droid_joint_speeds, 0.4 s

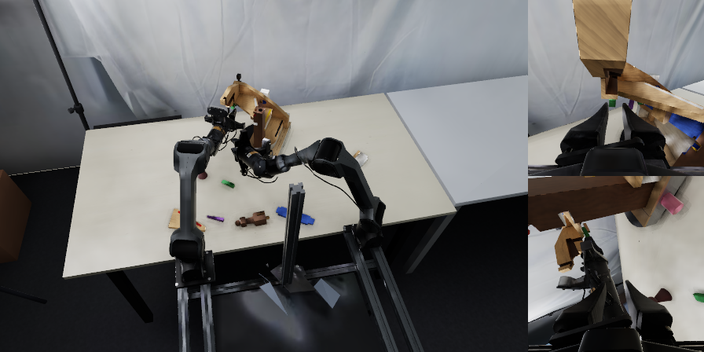R joints 57 121 -72 60 -37 65, 396 96 149, 88 36 -31, -37 10 -92, 30. L joints -15 130 -76 19 -46 -15, 572 86 160, 87 -48 -7, -48 -88 3, 20. Camera -560 166 1146, 62 -12 -78, -18 -98 0

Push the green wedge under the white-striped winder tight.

[0.00, 0.00, 0.00, 0.00, 0.00, 0.00, 0.69, 0.00, 0.00, 0.00, 0.00, 0.00, 0.00, 0.80]
